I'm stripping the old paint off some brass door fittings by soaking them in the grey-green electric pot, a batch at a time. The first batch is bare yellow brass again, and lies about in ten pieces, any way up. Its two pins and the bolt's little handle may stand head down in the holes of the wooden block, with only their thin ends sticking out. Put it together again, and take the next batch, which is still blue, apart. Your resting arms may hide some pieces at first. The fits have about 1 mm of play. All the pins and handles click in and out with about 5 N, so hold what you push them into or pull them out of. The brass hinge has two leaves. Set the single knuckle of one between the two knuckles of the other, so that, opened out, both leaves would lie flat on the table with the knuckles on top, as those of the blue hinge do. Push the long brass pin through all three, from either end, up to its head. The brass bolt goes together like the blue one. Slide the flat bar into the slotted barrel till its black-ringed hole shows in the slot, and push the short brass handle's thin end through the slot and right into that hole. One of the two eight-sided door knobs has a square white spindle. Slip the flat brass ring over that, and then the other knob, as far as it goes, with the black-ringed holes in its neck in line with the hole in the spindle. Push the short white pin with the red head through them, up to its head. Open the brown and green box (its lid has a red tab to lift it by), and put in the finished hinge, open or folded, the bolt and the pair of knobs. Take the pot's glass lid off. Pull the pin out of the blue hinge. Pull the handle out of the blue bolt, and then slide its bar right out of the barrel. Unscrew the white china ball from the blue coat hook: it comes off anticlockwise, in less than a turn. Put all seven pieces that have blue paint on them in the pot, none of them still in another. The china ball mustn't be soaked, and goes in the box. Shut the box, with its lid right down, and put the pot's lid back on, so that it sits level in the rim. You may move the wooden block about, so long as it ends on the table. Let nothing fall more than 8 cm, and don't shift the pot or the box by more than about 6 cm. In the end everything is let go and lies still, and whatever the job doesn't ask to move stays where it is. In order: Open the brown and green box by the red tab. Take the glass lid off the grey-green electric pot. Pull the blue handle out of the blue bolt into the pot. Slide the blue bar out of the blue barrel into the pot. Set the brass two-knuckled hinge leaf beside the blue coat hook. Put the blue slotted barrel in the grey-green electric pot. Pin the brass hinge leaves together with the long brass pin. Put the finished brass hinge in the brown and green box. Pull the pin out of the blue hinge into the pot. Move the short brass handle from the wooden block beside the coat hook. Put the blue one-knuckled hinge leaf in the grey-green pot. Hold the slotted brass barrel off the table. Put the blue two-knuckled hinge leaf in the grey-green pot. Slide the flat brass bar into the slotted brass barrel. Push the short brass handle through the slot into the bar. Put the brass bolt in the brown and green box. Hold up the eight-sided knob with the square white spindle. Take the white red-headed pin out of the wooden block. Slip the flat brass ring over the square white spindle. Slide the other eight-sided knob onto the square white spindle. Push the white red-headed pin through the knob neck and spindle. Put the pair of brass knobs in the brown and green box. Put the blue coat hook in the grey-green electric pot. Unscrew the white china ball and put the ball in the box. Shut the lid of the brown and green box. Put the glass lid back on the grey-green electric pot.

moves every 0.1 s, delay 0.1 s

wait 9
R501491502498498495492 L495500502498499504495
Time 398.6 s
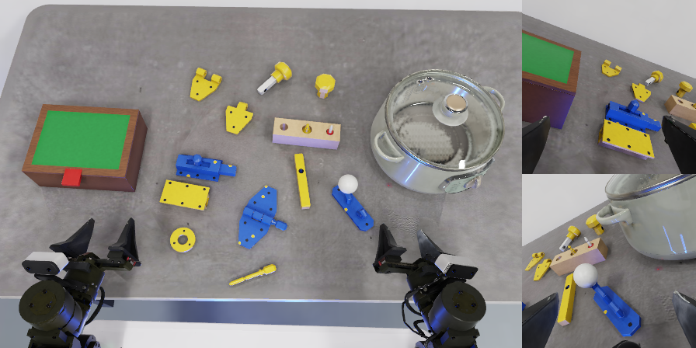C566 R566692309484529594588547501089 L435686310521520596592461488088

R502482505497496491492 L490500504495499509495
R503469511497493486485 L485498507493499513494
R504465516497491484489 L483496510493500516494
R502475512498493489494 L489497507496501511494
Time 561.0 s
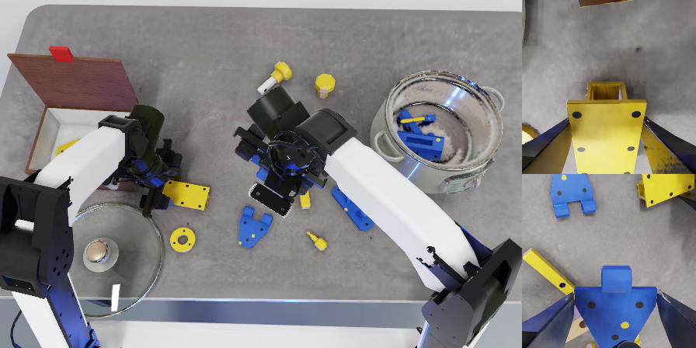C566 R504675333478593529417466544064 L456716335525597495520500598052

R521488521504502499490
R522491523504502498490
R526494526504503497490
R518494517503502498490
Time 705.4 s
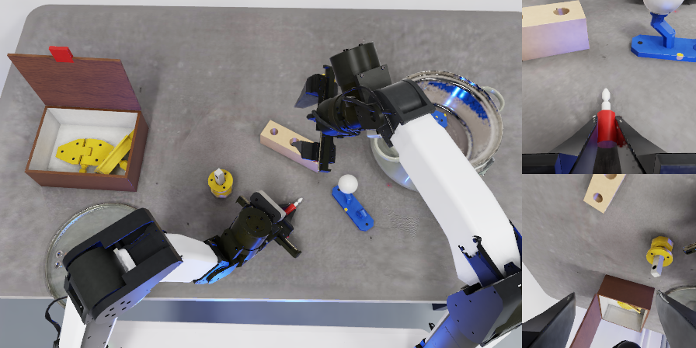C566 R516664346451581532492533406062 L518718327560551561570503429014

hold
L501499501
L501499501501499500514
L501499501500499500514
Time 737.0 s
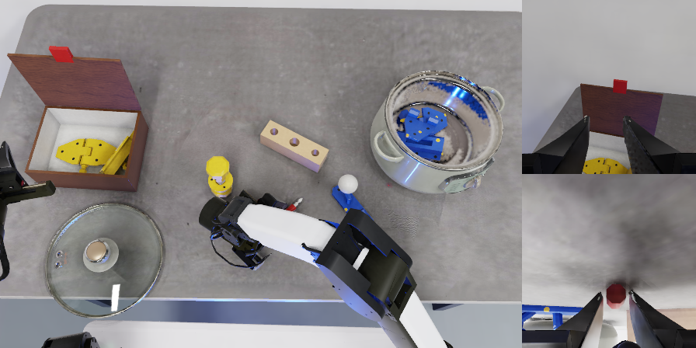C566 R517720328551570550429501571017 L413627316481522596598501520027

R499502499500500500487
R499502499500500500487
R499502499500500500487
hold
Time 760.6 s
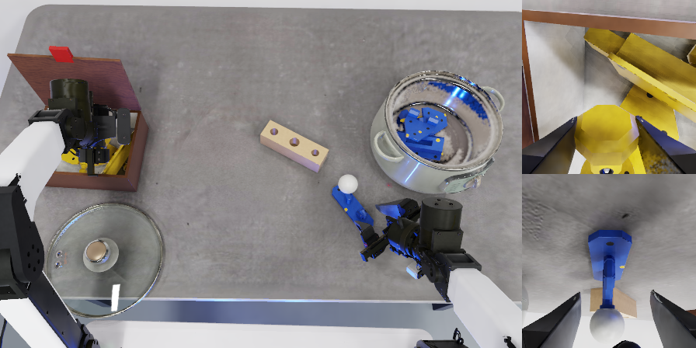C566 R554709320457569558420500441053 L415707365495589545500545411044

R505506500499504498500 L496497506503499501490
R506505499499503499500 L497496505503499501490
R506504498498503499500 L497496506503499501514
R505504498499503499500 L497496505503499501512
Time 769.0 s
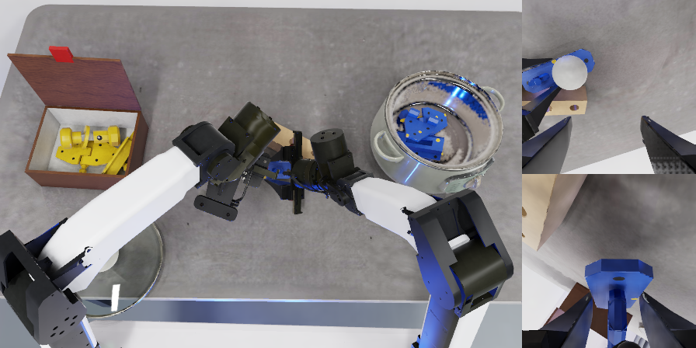C566 R504711346429562535501550413036 L488676338501588547407483533054

L509508490501513508500
L506508495501510507500
L505510496501509506500
L506512495501509506500
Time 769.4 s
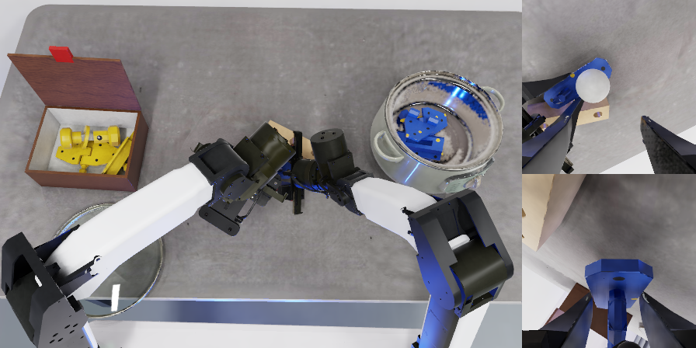C566 R504711346430562535500549413036 L493680333502588548417474549054

L504509497501507505500
L500508501501504504500
L499509503501502504500
L498510504500502504500
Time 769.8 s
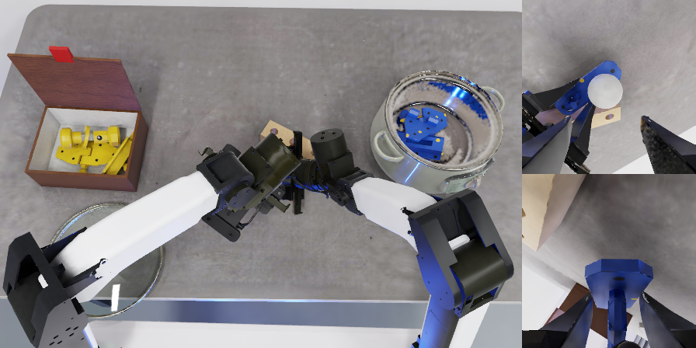C566 R504711346430562535500549413036 L495683332503587549421471555054

L498510504500502503500
L498510503500502503500
L499508503500502503500
L498505502500502503500
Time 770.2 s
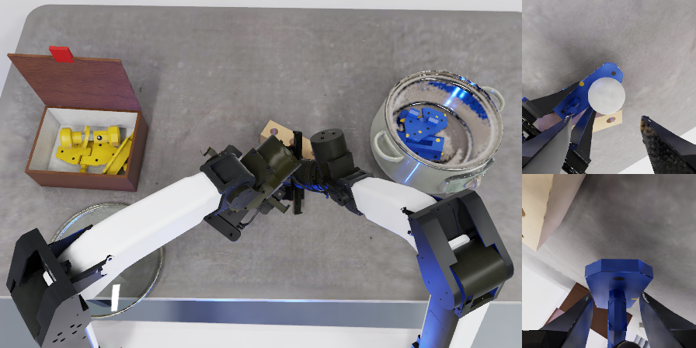C566 R504711346430562535500549413036 L496685333502587550422470556054

L497503501
L497503501
L497502501
L497502500
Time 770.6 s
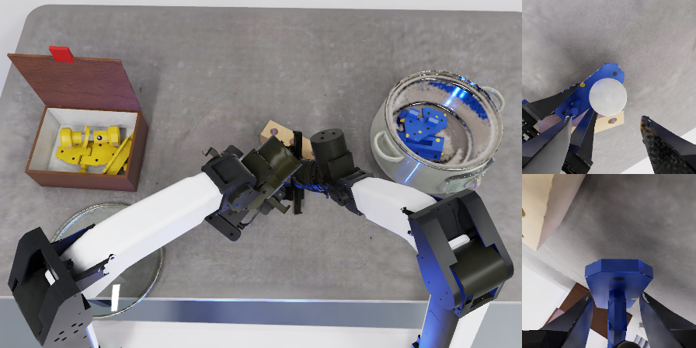C566 R504711346430562535500549413036 L496686333502587550423470556054

L497502500
L498502500
L498502500
hold
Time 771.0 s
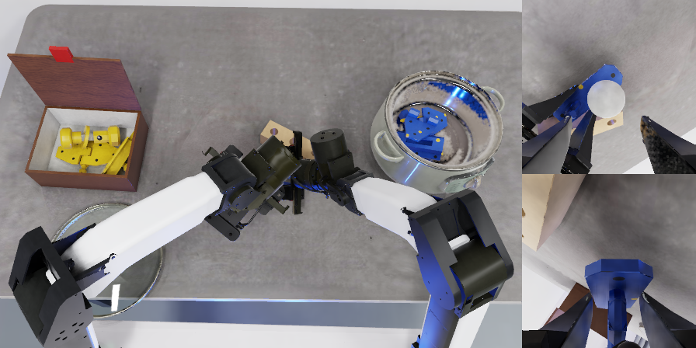C566 R504711346430562535500549413036 L495686333501587550424469557054

hold
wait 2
L500512508499497497500
L500524515498494495500
L503522513498495495500
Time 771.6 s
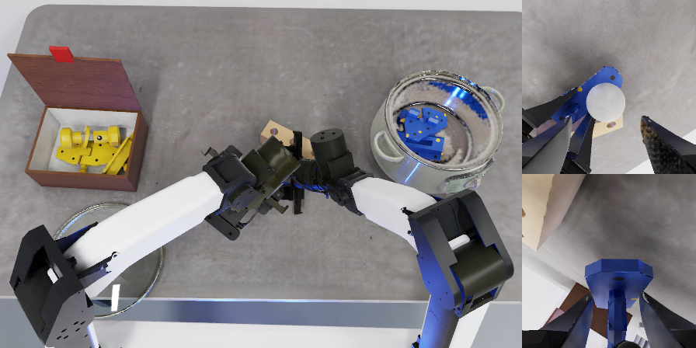C566 R504711346430562535500549413036 L495689334501587549423469556054

L503515509499498496500
L505511507500500497500
L504513507
L503513507
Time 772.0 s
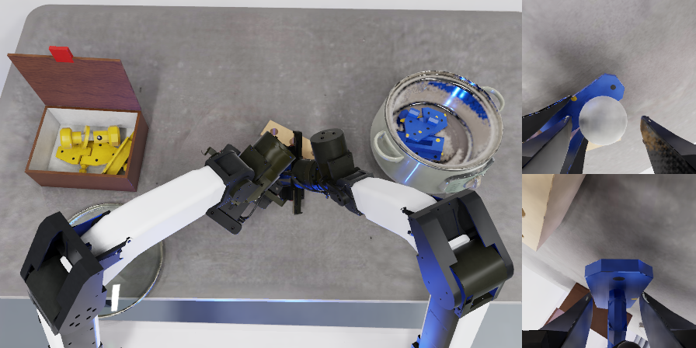C566 R504711346430562535500549413036 L494695338501588548420472553054

L503507504
L503503502
L503500500500500499460
L502500500500500499460
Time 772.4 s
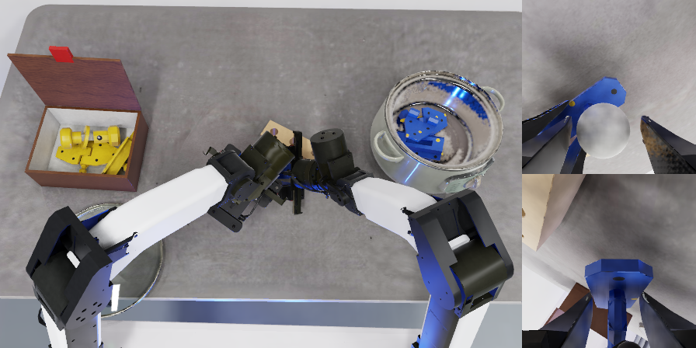C566 R504711346430562535500549413036 L495698340501588548420472553048

L502500500500500499460
L501500500500500499462
L501500500500500499462
L501500500500500499462
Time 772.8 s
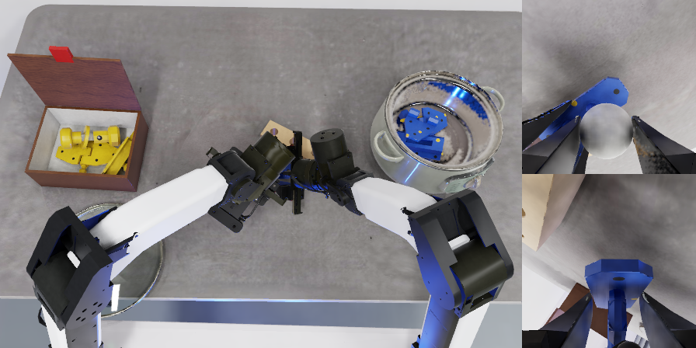C566 R504711346430562535500549413036 L495698340502588548420473553040

L501499500500480488490
L500499500500460477490
L500499499499448470490
L500499499499445469490
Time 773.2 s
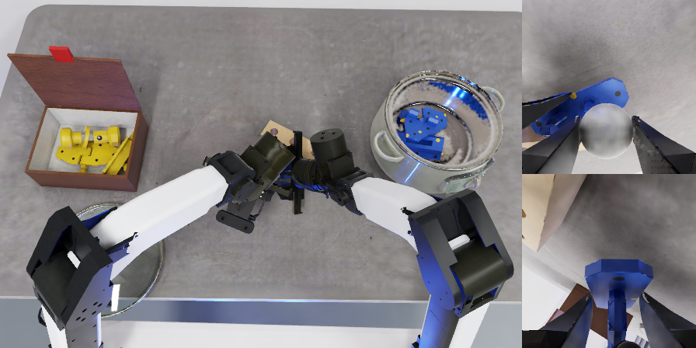C566 R504711346430562535500549413036 L495698340503588548405487528040

L500499499499444468490
L500499499499443468490
L499499500499443468490
L499498500499443468490
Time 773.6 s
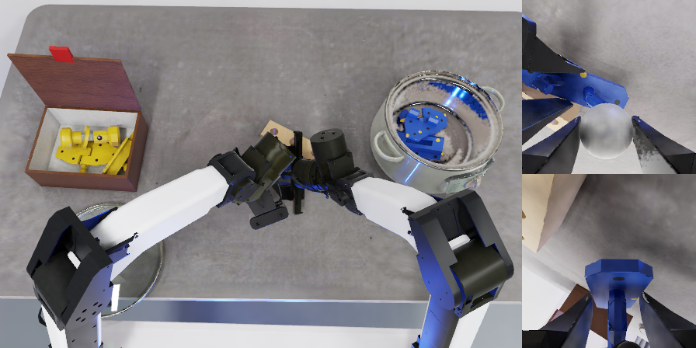C566 R504711346430562535500549413036 L495698339503587549411524462040

L499499499499443468490
L499499499499443468490
L499499500499443468490
L499499499498443468490
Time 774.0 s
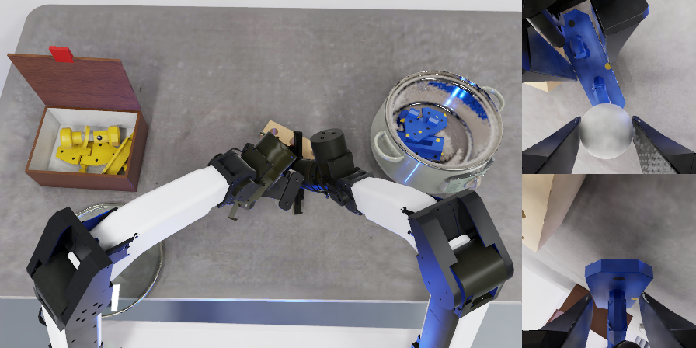C566 R504711346430562535500549413036 L495698339503587550469548418040

L499499499498442467490
L499500499498442467490
L499500500498443467490
L499500499498443468490
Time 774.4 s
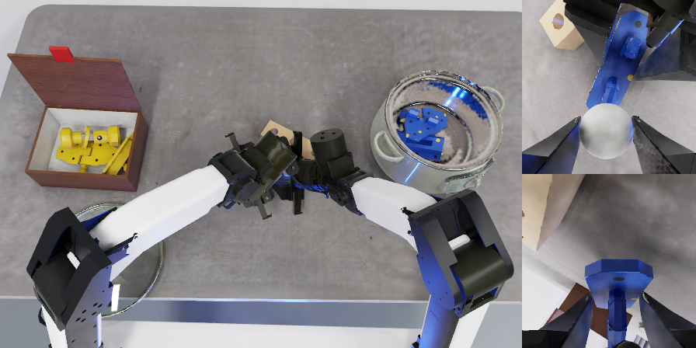C566 R504711346430562535500549413036 L496698339502587550537546419040

L500500499499443468490
L499500499498443468490
L499500499498443467490
L499500498498443467490
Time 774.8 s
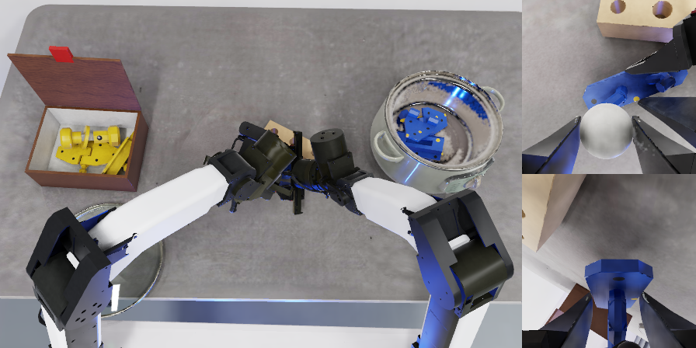C566 R504711346430562535500549413036 L496697339501587550592519465040

L499500498499443468490
L500500499499443468490
L500500499499443468490
L500500498499444468490
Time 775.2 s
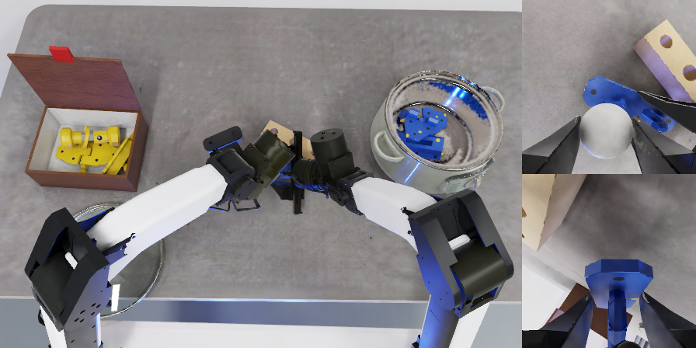C566 R504711346430562535500549413036 L496697339501587549592480533040

L500500498499444468490
L500500498499444467490
L500500498499444467490
L501500498498444468490
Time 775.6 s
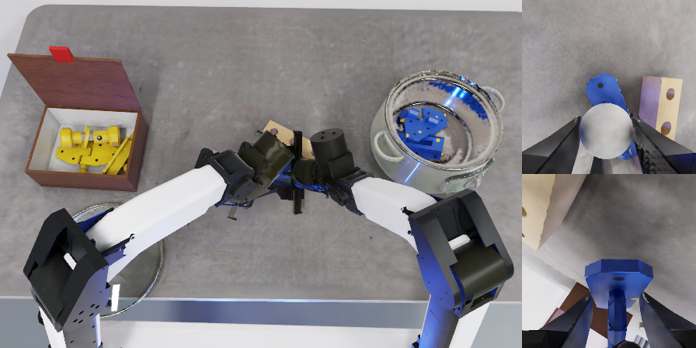C566 R504711346429562535500550413036 L495697339501587549528453584040

L501499498498444468490
L501499498499444468490
R501502500 L501494496499464479490
R501502500 L501489493500483490490
